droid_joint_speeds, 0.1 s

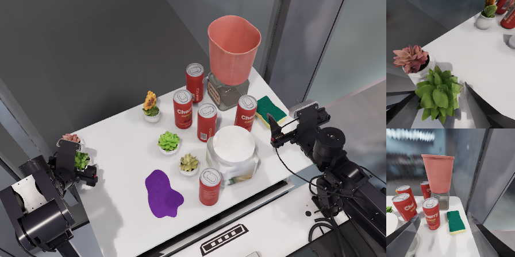R joints 7 2 0 -3 10 -2, 244 -304 186, 99 -7 -14, -6 -100 6, 87. L joints 7 115 54 11 34 37, 448 251 26, 54 -52 -66, -68 -73 2, 78. Camera -153 191 1035, 47 -25 -85, -47 -88 0

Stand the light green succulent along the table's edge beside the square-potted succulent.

[0.00, 0.00, 0.00, 0.00, 0.00, 0.00, 0.01, -0.02, -0.48, 0.12, -0.63, -0.15, -0.15, 0.11]
